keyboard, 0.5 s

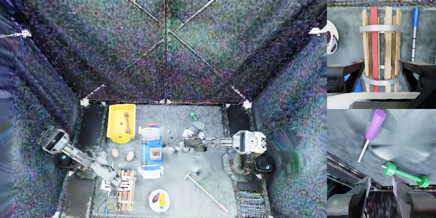R 220 1147 378, 47 77 44, -80 17 57, 33. L -229 1086 72, 2 99 -16, -100 2 3, 61. Camera 1236, -1 89 45, 100 1 0

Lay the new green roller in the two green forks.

R> d2 r13 w37 k9 q18 j4
